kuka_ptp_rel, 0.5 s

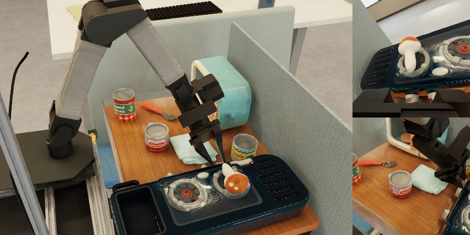R joints -1 115 56 -7 59 87, 381 -132 26, 18 -86 -47, -94 0 -35, 25. Camera 52 -715 692, 26 74 -62, 95 -33 1

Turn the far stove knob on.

PTP_REL {A1 -1.54, A2 4.68, A3 12.30, A4 -18.56, A5 -4.13, A6 -2.42}
GRIP(21.8)
